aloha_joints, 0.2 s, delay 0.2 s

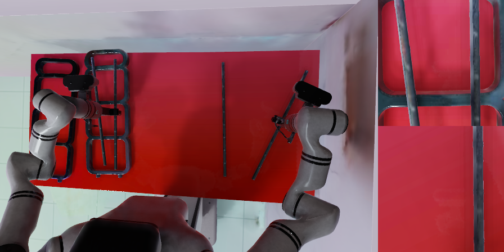R joints 27 89 -77 -69 -140 -103 198, 318 -412 32, 0 0 -100, -40 -91 0, 11. L joints -45 -104 93 80 140 110 -214, 342 213 50, 0 0 -100, 4 -100 0, 33. Camera 301 -181 858, 0 12 -99, 3 -99 -12
[-0.781, -1.807, 1.624, 1.404, 2.452, 1.928, -3.734, 0.51, 0.476, 1.554, -1.352, -1.199, -2.442, -1.797, 3.457, 0.17]

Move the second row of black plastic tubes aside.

[-0.745, -1.817, 1.643, 1.388, 2.466, 1.879, -3.707, 0.00, 0.498, 1.546, -1.414, -1.227, -2.405, -1.794, 3.277, 0.00]
